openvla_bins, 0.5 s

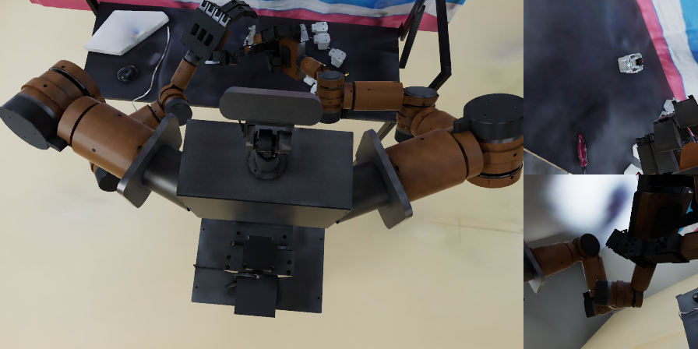R -28 -430 1229, -94 5 -34, 34 -4 -94, 38, tips -95 -74 149, -104 -125 151, -70 -129 147, -37 -90 43, -19 -109 36. L -58 -450 1218, 64 -5 77, 3 -100 -9, 89, tips -97 66 156, -131 158 151, -107 179 149, -36 90 44, -19 109 34. Camera 1281, 1 -27 -96

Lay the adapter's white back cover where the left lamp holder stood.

128 128 128 128 128 128 62 128 128 128 128 128 128 128 128 128 128 128 128 128 128 128 130 128 131 128 128 128 149 128 128 128 128 128 128 128 128 128 128 128 128 128 128 128
